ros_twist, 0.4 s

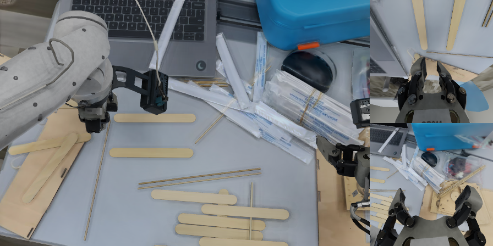R 454 -235 144, 81 13 -58, 16 -99 0, 126. L 511 182 43, 0 -1 -100, -100 0 0, 25. Camera 116 29 1023, 37 1 -93, 2 -100 0

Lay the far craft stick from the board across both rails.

right_twist: {linear: {x: 0.000, y: 0.000, z: 0.000}, angular: {x: 0.00, y: 0.00, z: 0.00}}
right_gripper: {position: 0.126}
left_twist: {linear: {x: 0.079, y: 0.134, z: -0.013}, angular: {x: -0.01, y: 0.01, z: 0.02}}
left_gripper: {position: 0.024}
